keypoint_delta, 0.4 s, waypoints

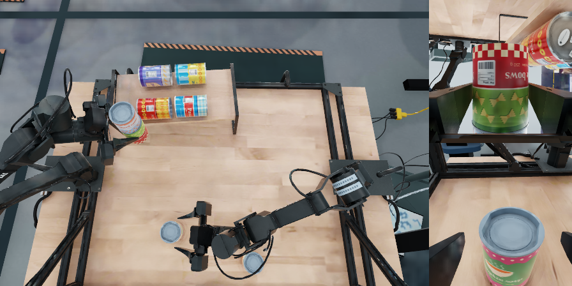R -94 802 -10, -92 38 6, 6 -1 100, 79. L -222 653 269, 89 39 23, -26 1 97, 63. Camera 899, 1 95 33, 100 -1 0

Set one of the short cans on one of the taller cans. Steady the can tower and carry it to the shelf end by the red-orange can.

R500500500500501496501500505 L464473527480496517491498572
